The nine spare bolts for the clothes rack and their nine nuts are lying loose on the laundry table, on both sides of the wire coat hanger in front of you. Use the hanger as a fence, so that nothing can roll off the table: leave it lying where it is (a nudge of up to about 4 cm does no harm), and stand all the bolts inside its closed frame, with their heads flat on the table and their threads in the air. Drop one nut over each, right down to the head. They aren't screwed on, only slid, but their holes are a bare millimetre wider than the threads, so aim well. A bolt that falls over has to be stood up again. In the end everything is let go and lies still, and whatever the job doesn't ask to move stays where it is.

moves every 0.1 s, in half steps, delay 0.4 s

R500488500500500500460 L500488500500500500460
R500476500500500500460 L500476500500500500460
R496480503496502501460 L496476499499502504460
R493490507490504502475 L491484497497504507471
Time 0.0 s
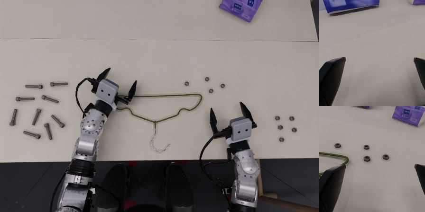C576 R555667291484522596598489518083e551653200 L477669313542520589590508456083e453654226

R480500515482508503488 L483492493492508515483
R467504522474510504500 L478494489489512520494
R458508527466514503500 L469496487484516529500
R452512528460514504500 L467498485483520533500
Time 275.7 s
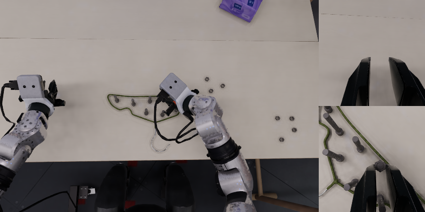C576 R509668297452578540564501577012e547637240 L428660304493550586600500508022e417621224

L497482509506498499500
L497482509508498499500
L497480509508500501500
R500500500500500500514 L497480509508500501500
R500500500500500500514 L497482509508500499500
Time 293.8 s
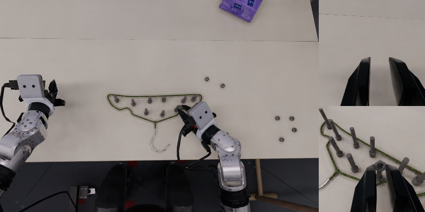C576 R520665289444547568577501563012e550652213 L428660304493550586600500508022e418622224

L497482509508500501500
L497482509508500501500
L497482509508500499500
L497482507506498499500
L495482507506498499500
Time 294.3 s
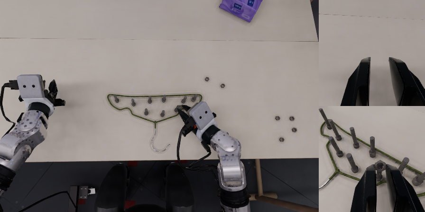C576 R520665289444547568577501563012e550652213 L428660304493550586600500508022e418621224

R498504502 L495482509506498501500
R495506505 L497482509508500501500
R493508507 L497482509508500501500
R495508507 L497482509508498499500
R498508502495500497490 L497482509506498499500
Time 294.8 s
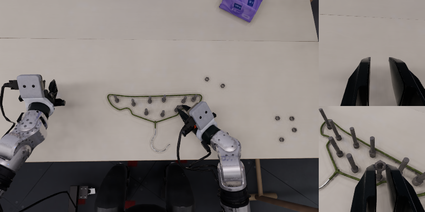C576 R520666289444547568577501563012e550652214 L428660304493550586600500508022e417621224

R500506500491500491490 L497482509506498499500
R502506498484500486490 L497482509506500499500
R503506495479500483490 L497480509508500501500
R503508493472500478490 L497480509508500501500
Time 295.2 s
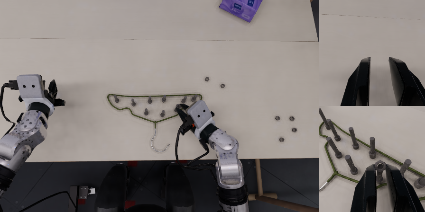C576 R519667290444547568577501563012e550651215 L428660304493550586600500508022e417621224

R505510493470502476490 L497482509508498501500
R505514491465502473490 L497482509508498499500
R507516491463502472490 L497482509508498499500
R509516492472502480490 L497482509508500499500
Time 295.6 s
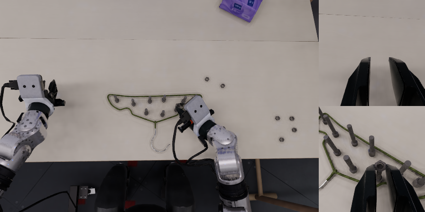C576 R519667290448557563577500564012e550649220 L427660304493551586600500508022e417621224

R511516492484504490490 L497482509508500499500
R509514492491504497490 L497482509506498499500
R509514492493504497490 L495482509506498501500
R509514492493504497490 L497482509506498501500
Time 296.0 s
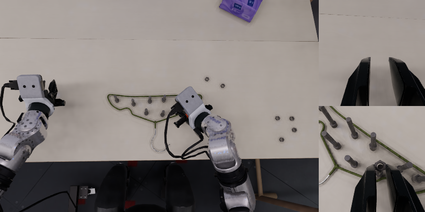C576 R518666291457574552576500565012e551644229 L428660304493550586600500509022e417622224

R509512492493504497490 L497482509508500501500
R509512492494504499490 L497482509508500499500
R509512492494504499490 L497482509508500499500
R509512492494504499490 L497482509508498499500
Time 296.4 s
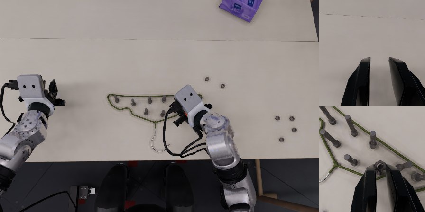C576 R518667291458576550576499565012e550643231 L428660304493550586600500508022e418622224

R509512492494504499490 L495482509506498501500
R509512492494504499490 L495482509506498501500
R509512492494504499490 L497482509506498501500
R509512494494504499490 L497482509506498499500
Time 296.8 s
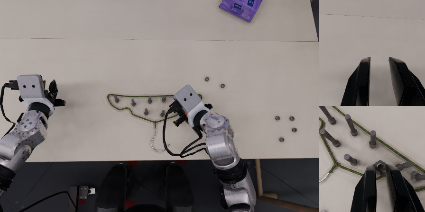C576 R518667291458576550576499565012e550643231 L428660304493550586600499508022e417622224

R507512495494504499490 L497482509508500499500
R507512495494504499490 L497482509508500499500
R507512495494504499490 L497480509508500501500
R507512495496504499490 L495480509508498501500
R507510495 L495482509508498499500
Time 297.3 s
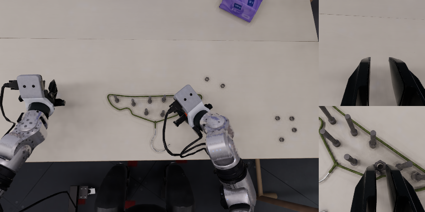C576 R518667290458576550576499565012e550643231 L427660304493551586600500509022e418622224

R507510495494502499490 L497482509508498499500
R507512493494502499490 L497482509506500499500
R507512493494502499490 L497482509506500501500
R505512493496504499490 L497482509506498501500
R507512493494504499490 L495482509508498501500
R505512493494502499490 L497482509508498499500
R507512493494502499490 L499482508508500499500
R507506495496502501490 L497482509506500499500
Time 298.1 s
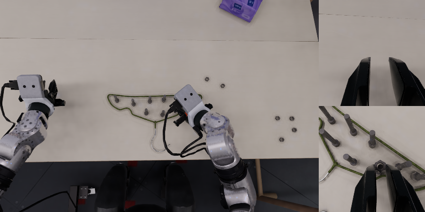C576 R518667291459576550576499565012e551643232 L428660304493550586600500508022e417621224

R507502493498502502490 L497482509506500499500
R509498492 L497482509506498499500
R507494493501504504490 L495482509508498501500
R507486495510502511490 L495482509508498501500
R504478497521502519490 L497482509508500499500
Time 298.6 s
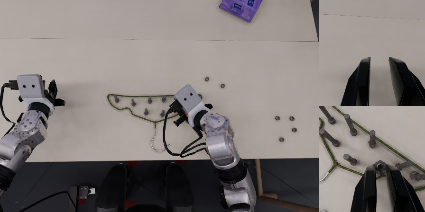C576 R518667290459576550576499564012e551643231 L427660304493550586600500508022e417622224

R507470495532500525490 L497482509508498499500
R511462494539500530490 L497482509508498499500
R515462490534498525490 L497482509508498499500
R516464489529498518490 L497482509508500499500
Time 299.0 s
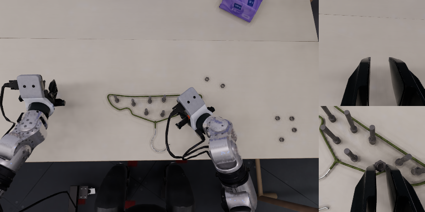C576 R520667289457574552578501563012e551644228 L428660304493550586600500508022e417621224

R514472488520498513490 L497482509506500499500
R512478488516498510490 L497482509506498501500
R511482490513498508490 L495482509506498501500
R509486492511498506490 L495482509508498501500
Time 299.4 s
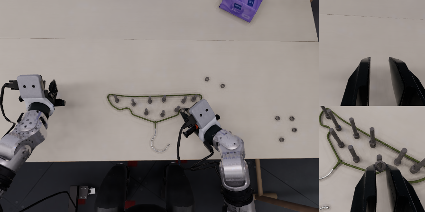C576 R522664286448558563578502562012e553650217 L428660304493550586600499508022e418622224

R500492500507500505490 L497482509508500499500
R495498505 L497482509508500499500
R491502508 L497482509506498499500
R495502505 L495482509506498501500
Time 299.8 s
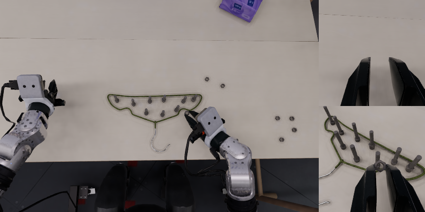C576 R525662283445550567578501563012e553651211 L428660304493550586600500509022e418621224

R496500503 L495482509506498501500
L497482509508498501500
R498498500 L497482509508498499500
L497482509508500499500
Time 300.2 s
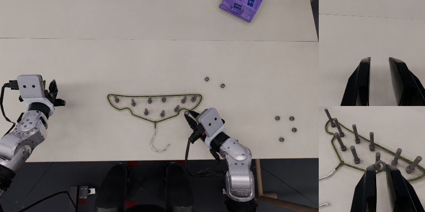C576 R524662284444548568578502563012e553651210 L428660304493550586600499508022e418622224

L497482509508500499500
L497482509506500499500
L495482509506498501500
L495482507506498501500
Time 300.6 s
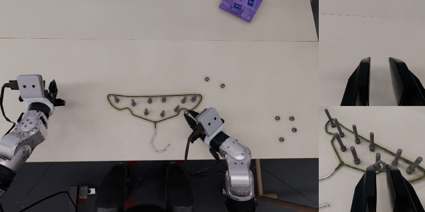C576 R524662284444548568578502563012e553651210 L428660304493550586600500509022e418622224

L495480509508498501500
L497480509508500499500
L497482509508500499500
L497482509508498499500
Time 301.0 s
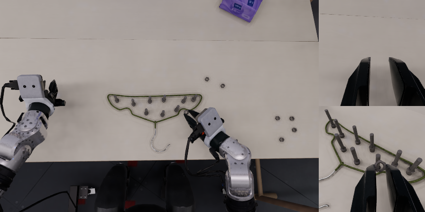C576 R524662284444547568578501563012e553651210 L428660304493551586600500508022e418622224

L495480509508498501500
L495482509506498501500
L497480509508498499500
L497482509506498499500
L497482509508500499500
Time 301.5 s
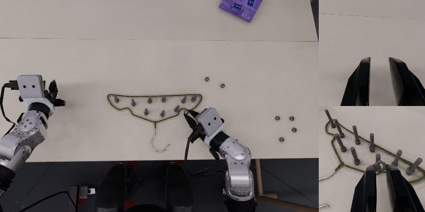C576 R524662284444547568578501563012e553651210 L428660304493550586600500508022e417622224

L497482509508500501500
L497480509508500501500
L495480509508498501500
L497480509506498501500
L497480509506500501500
L497482509508500499500
L500480510508500499500
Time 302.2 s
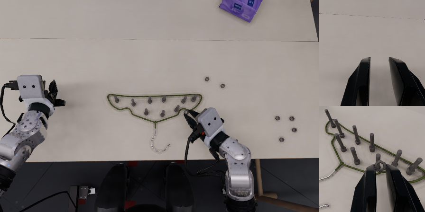C576 R524662284444547568578501563012e553651210 L428660304493550586600499509022e417622224

L498480511508498499500
L497482509508498499500
R493504507 L497482509508500499500
R488508514 L497482509508500499500
R484512517 L497480509508498501500
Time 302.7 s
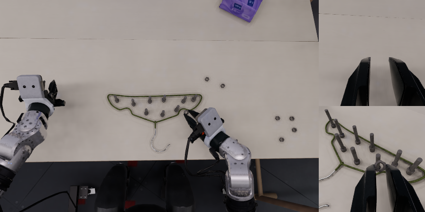C576 R524662284444547568578501563012e553651210 L427660304493551586600500508022e417621224

R486510516 L495480509506498501500
R492506511 L495480509506498501500
R494506511 L499482508506500499500
R494506513 L500480510508500499500
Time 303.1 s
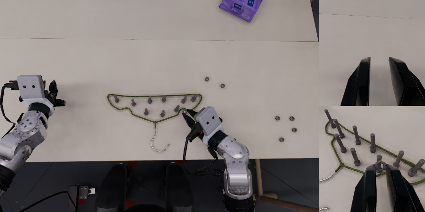C576 R523663285443547568577502563012e552651211 L428660304493550586600499508022e417622224

R494506513 L498480511508500499500
R494504511 L498480511508498499500
R493504509 L498480511508498499500
R495502509 L495480509508498501500
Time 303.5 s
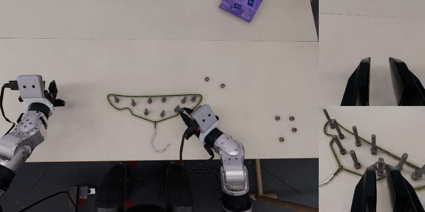C576 R521664287443547567577503563012e551652212 L427661304493551586600500508022e417621224

R497500507 L498480511508498501500
R499498504 L498480511508498499500
R499496504 L497480509508500499500
R499496504 L499480508508500499500
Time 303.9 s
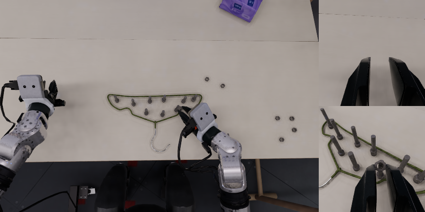C576 R520666288443548567577503563012e550652213 L428661304493551586600500508022e417621224

R499496504 L497480509508500499500
R499496504 L498480511508498499500
R499496504 L498480511508498499500
L498480511508498501500
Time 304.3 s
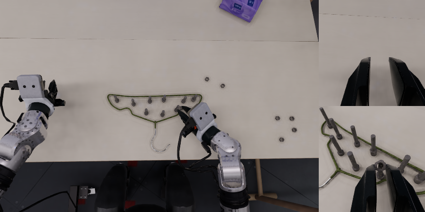C576 R520666288443548567577503563012e550652213 L427661304493551586600500509022e418622224

L497480509508498499500
L497480509508500499500
L500480510508500499500
L498480511508500499500
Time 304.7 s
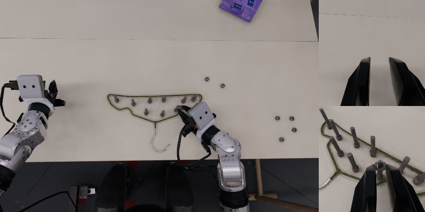C576 R520666288444547568577502563012e550652213 L428660304493551586600500508022e417621224

L497480509508498501500
L497480509508498499500
L497480509508498499500
L498480511508500499500
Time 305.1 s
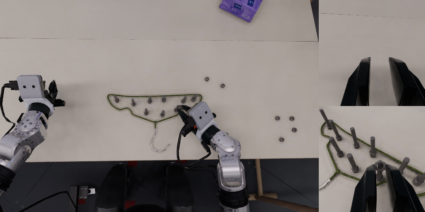C576 R520665288444547568577502563012e550652213 L427661304493551586600500508022e417621224

L498480511508500499500
L498480511508498499500
L495480509508498501500
L495480509508498501500
L497480509508498499500
L498480511508498499500
L498480511508500499500
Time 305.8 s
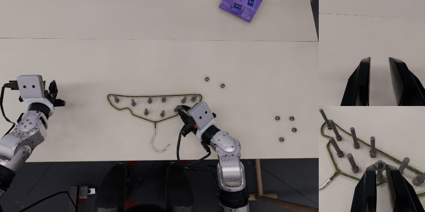C576 R520665288444547568577502563012e550652213 L428661304493551586600500508022e417621224

L497480509508500499500
R498504502 L497480509508498501500
R495508507 L495480509508498501500
R493508507 L498480511508498499500
R495506507 L500480510508500499500
R496506503497498496490 L498480511508500499500
R498504502492498491490 L498480511508500499500
R500506498484500486490 L497480509508498501500
